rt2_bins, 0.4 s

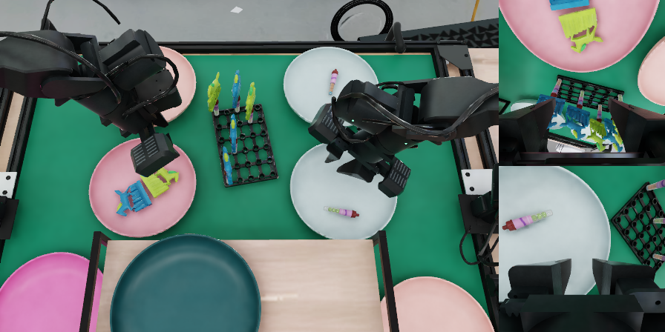R 71 -172 71, 8 39 -92, 50 78 37, 24. L 100 122 118, 1 -43 -90, 92 36 -16, 67. Camera -220 -14 749, 39 -1 -92, -1 -100 0

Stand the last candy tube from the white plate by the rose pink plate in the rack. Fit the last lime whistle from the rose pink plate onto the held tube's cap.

0 115 117 127 118 165 87 177 118 137 116 160 135 140 36
